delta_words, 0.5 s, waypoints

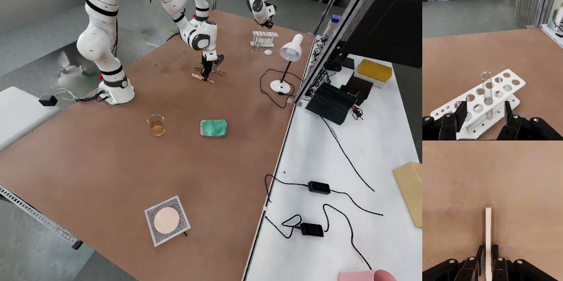R 18 747 1079, -1 100 0, -45 -1 -89, 16. L 494 580 1591, 49 57 66, 80 1 -60, 55. Camera 760, 6 81 58, 100 -7 0

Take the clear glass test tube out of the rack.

R up 35 near 8 tipright 1 open 15 L right 27 down 34 away 41 close 11
